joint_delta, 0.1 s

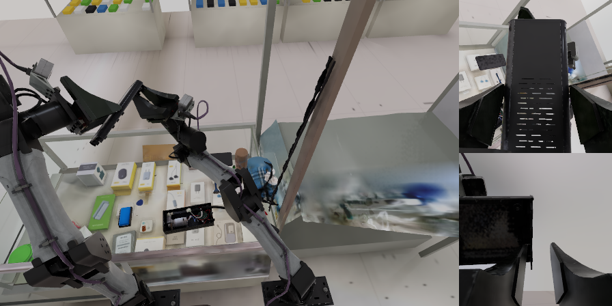R joints 38 150 138 81 -15 21, 449 188 466, 11 42 90, 89 -45 10, 30. L joints 27 95 131 -63 66 -18, 349 237 480, 74 -64 -19, -39 -64 67, 84. Camera -118 -30 861, 63 -3 -77, -8 -100 -2

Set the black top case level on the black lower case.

R494454417513479499500 L510545577463509514459
